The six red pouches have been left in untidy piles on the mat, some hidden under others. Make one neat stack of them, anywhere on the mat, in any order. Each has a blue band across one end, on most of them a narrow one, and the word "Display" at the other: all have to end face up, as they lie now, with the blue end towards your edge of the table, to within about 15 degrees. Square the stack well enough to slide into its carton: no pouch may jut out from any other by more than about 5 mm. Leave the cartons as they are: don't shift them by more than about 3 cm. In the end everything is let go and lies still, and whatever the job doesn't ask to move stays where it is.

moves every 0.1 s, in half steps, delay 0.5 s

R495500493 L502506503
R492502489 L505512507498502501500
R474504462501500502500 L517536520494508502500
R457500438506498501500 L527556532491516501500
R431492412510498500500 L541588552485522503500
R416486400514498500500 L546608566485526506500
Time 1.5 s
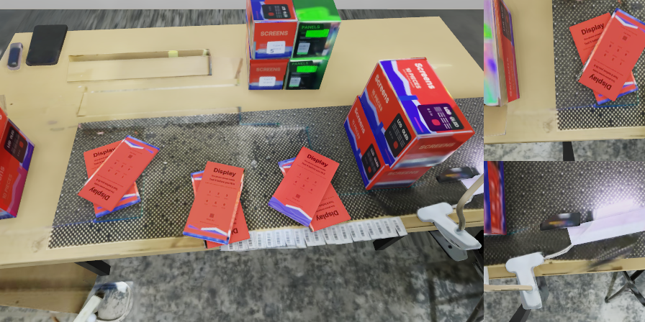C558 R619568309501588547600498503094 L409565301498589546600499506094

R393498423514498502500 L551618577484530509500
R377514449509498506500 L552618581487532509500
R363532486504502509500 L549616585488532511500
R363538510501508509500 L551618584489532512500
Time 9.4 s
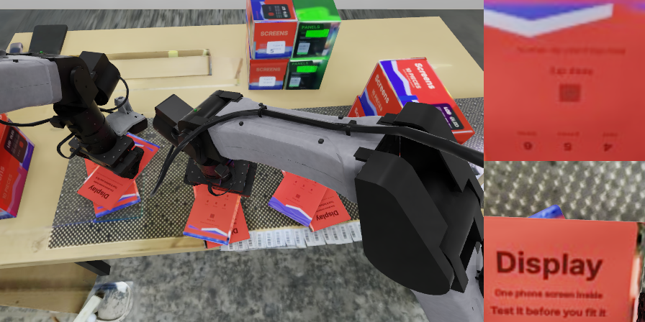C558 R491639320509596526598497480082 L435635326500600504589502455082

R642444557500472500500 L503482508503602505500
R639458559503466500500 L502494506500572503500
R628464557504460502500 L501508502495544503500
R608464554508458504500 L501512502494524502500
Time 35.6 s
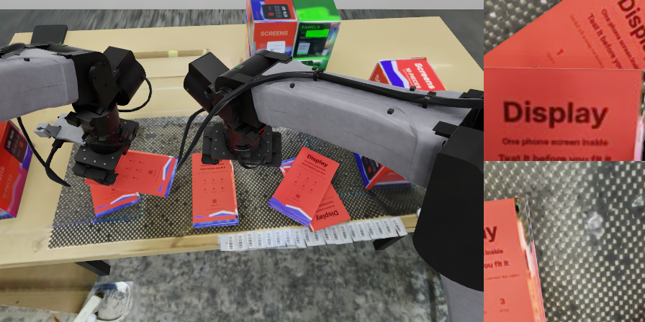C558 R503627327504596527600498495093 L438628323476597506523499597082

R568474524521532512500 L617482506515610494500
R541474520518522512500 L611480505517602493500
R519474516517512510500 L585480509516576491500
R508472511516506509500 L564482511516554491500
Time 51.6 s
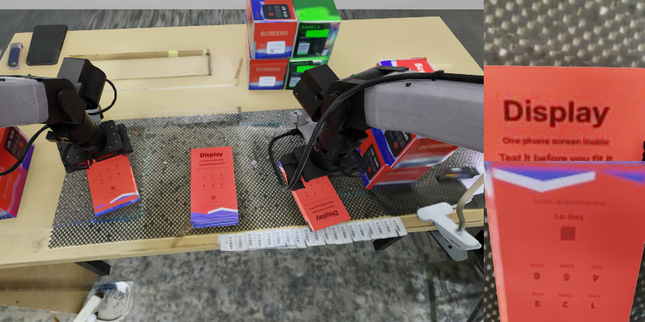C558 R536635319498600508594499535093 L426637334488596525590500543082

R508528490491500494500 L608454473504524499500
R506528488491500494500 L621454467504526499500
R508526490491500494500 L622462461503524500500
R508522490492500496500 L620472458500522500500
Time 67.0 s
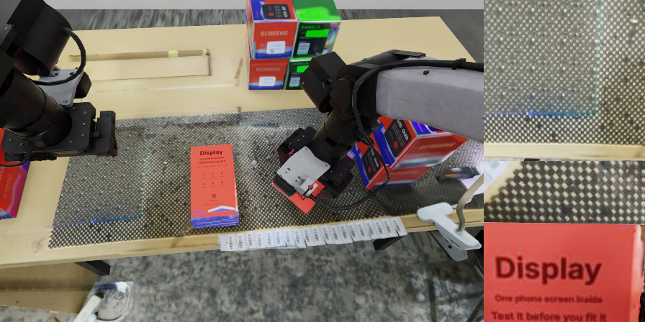C558 R527627315474596494427484567082 L437600312496597526599501511093

R443472530501636504500
R442482533502638506500
R441494534502638506500
R442500536503638508500
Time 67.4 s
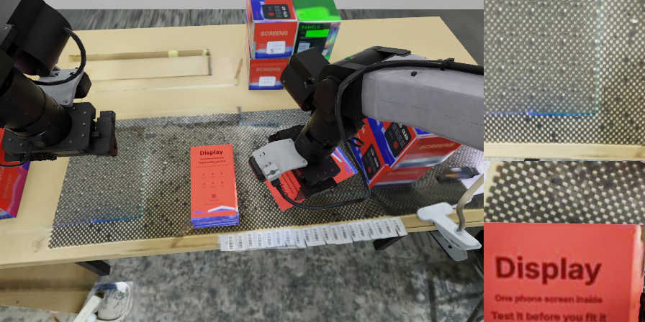C558 R520624314476597500460490591082 L437600312496597526599501511093

R441500538504638509500
R441496538507638510500
R446494535510632510500
R453496528509626509500
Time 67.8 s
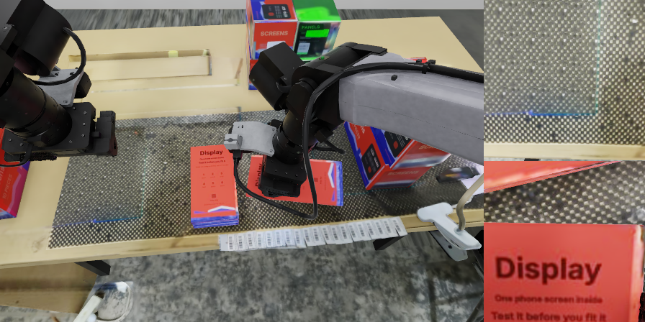C558 R512621315481598510520494598082 L437600312496597526599501511093

R474496518508598504500
R490496514507572503500
R505496511506546498500
R509492509508528497500
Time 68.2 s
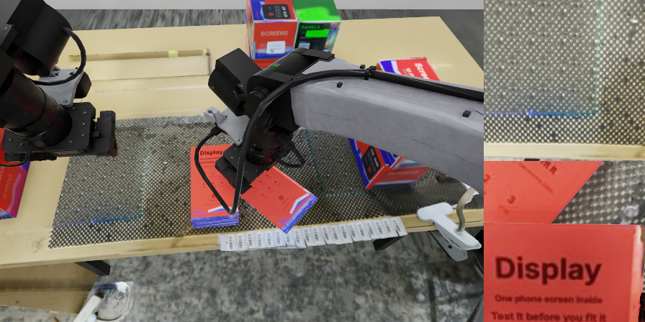C558 R502623318488598519574496567082 L437600312496597526599501511093

R504492509508514497500
R503492508508508497500
R503494508507504495500
R503494508507502495500
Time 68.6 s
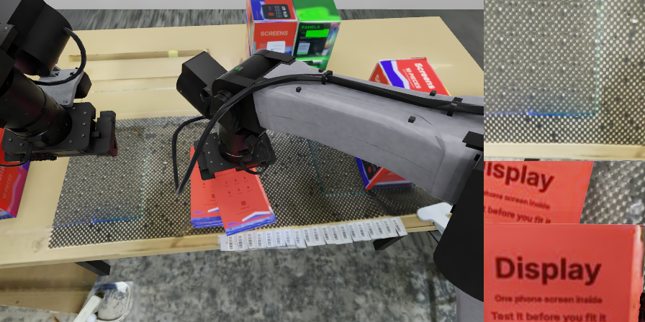C558 R495624320494597523596499528082 L437600312496597525599501511093

R502494506507502495500
R501496504
hold
hold
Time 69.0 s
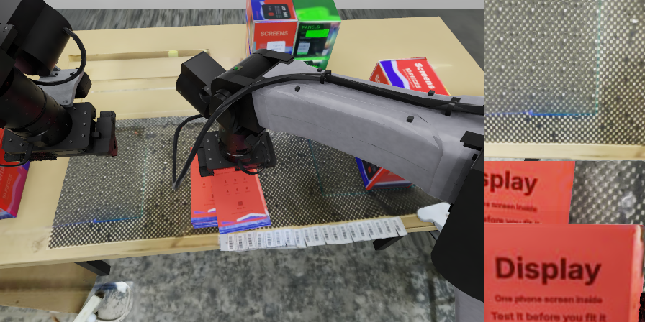C558 R496624320496597524598499520082 L437600312496597525599501511093

hold
hold
hold
hold
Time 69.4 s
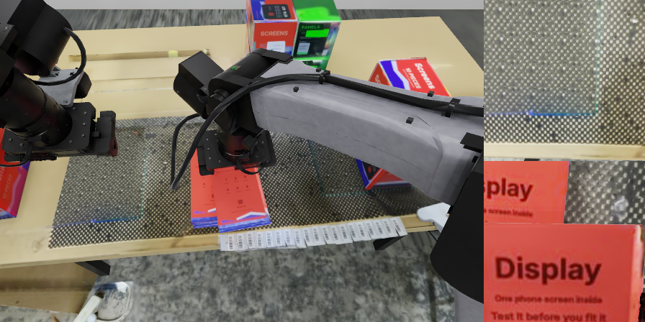C558 R496623321498596527598497519082 L437600312496597525599501511093

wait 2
R493502505
R489506508500502503500
R470514521501506504500
R456522531502512506500
R452524533503512505500
R461524525502512503500
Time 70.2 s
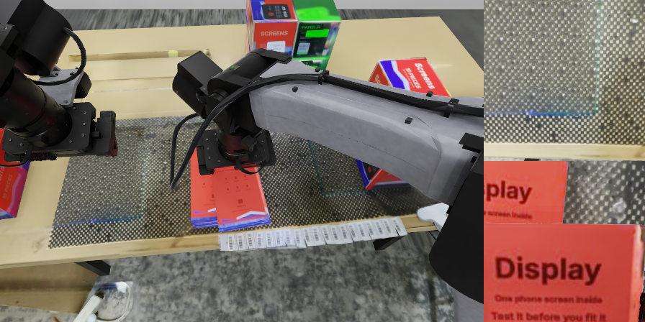C558 R496623321498596527598496519082 L437600312496597525599501511093

R476516512501508502500
R484510509500506500500
R489506505
R489508505500504500500
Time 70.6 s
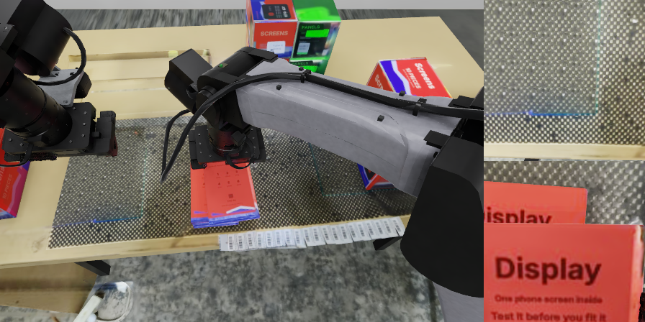C558 R492624325497596528599498516082 L437600312496597525599501511093

R494508502
R496508501
R497504500
hold
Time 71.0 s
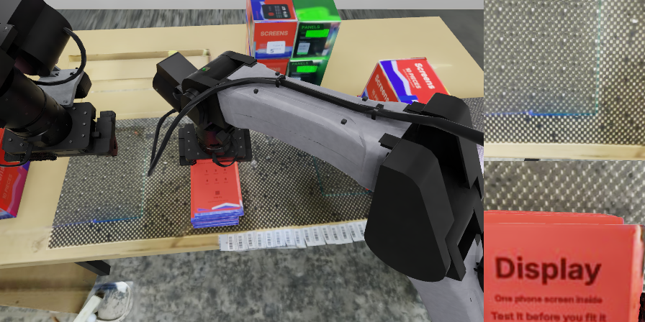C558 R486628329497596529599499512082 L437600312496597525599501511093

hold
hold
hold
hold
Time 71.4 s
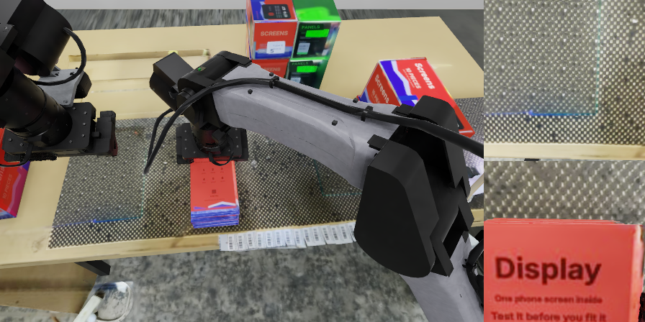C558 R485629329497596529599500511082 L437600312496597525599501511093

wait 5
R500500500500500500514
R500500500500500500513
R500500500500500500509
hold
hold
hold
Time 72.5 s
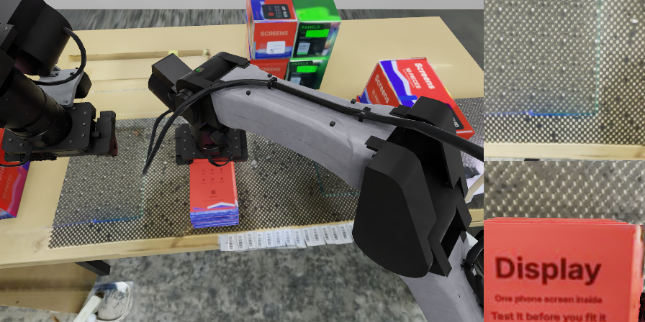C558 R485629329498596529599499511084 L437600312496597525599501511093

R500494500501500502500
R498486501
R498468501506500505500
R497450502509500509500
R495430503511500512500
R495410503513500515500
R498372501515500514500
R502338496514500512500
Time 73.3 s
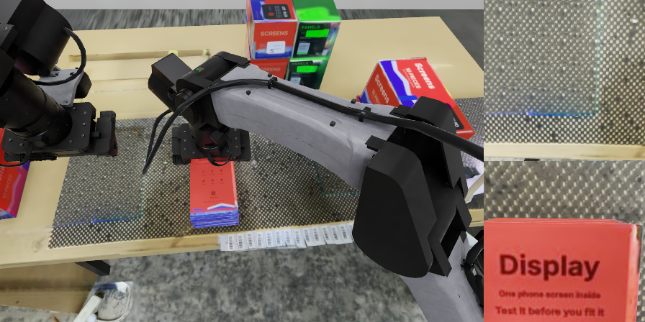C558 R485629329498596529599499511093 L437600312496597525599501511093

R520344479516500509500
R541372457514502502500
R564424438510502493500
R564456438509502491500
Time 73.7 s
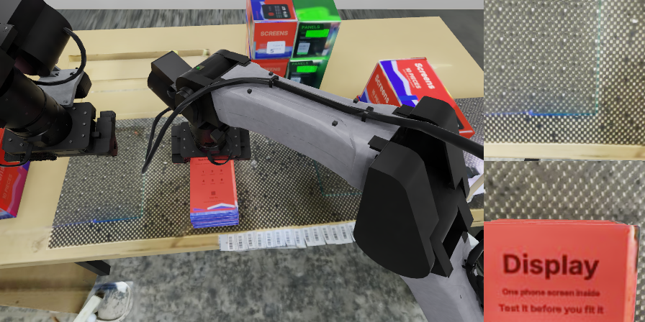C558 R485627329497595530599500510093 L437600312496597525599501511093

R549478458509502496500
R531480478510502500500
R509474499513502508500
R499468506512502511500
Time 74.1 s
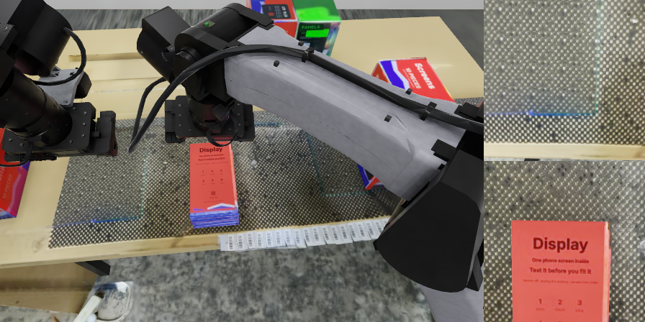C558 R486609327494593536599502511093 L437600312496597525599501511093

R496462505512500511500
R496462505511500512500
R498462504511500512500
R498462504511500512500
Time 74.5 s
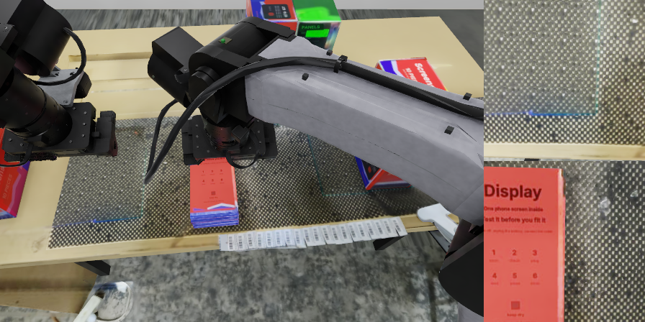C558 R494610319502594535599494511093 L437600312496597525599501511093

R498464504510500510500
R498474504507500507500
R498492501
R500506500
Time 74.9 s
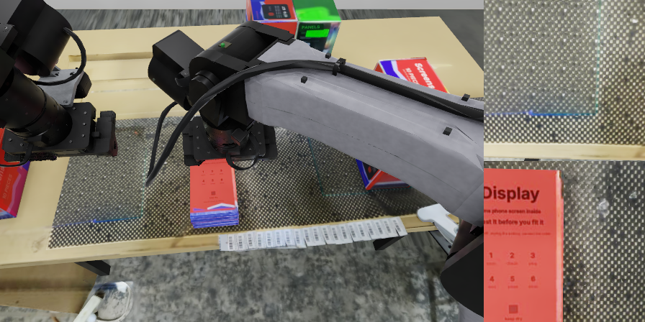C558 R495610319502593536599494510093 L437600312496597525599501511093

R502510499
R500506500
R499506498
R500506500
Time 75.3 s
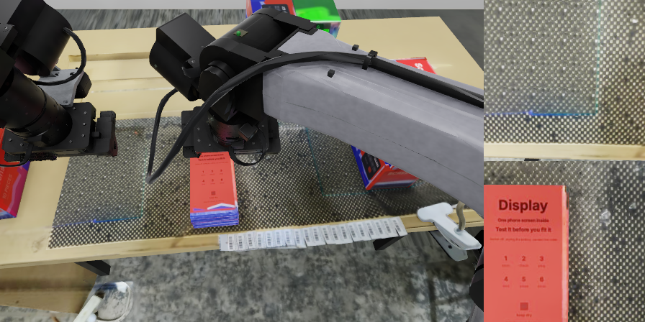C558 R494604320497591540600499510093 L437600312496597525599501511093

R500506500
R500506500
R500506500
R500506500
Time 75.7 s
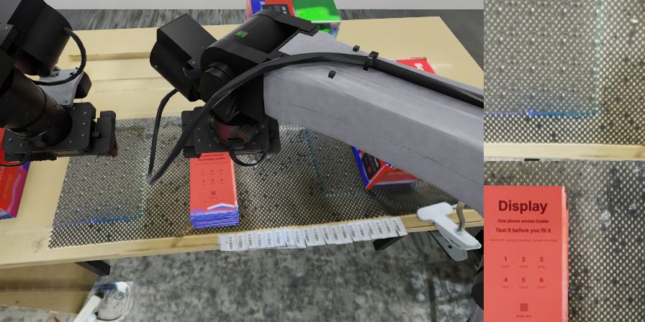C558 R494605320497591541600499510093 L437600312496597525599501511093

R500504500
R500504500
R500504500
R500504500
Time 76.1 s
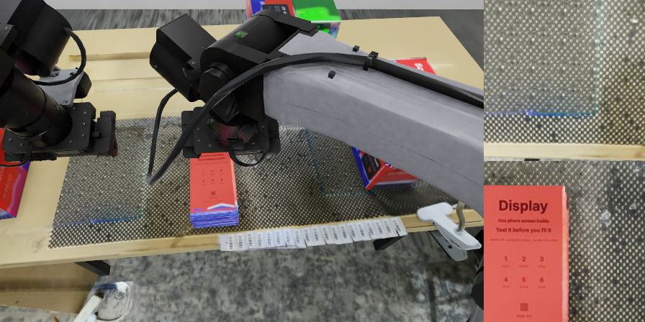C558 R494605320497591541600499510093 L437600312496597525599501511093

R500504500
R500504500
R500504500
R500504500
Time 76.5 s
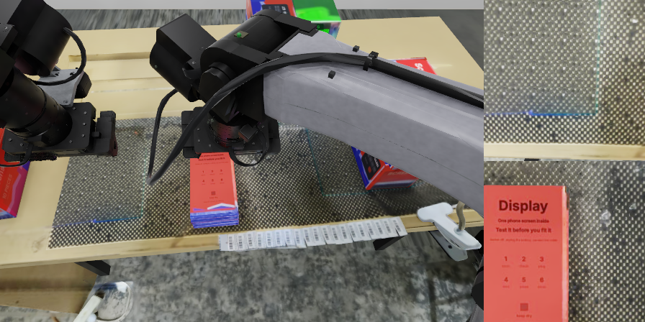C558 R494605320497591541600499510093 L437600312496597525599501511093

R500504500
R500504500
R500504500
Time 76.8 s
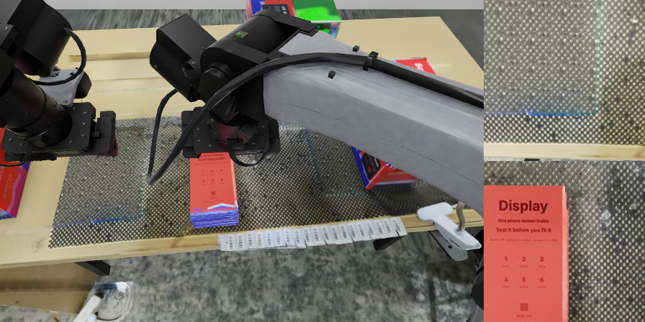C558 R494605320497591541600499510093 L437600312496597525599501511093

done
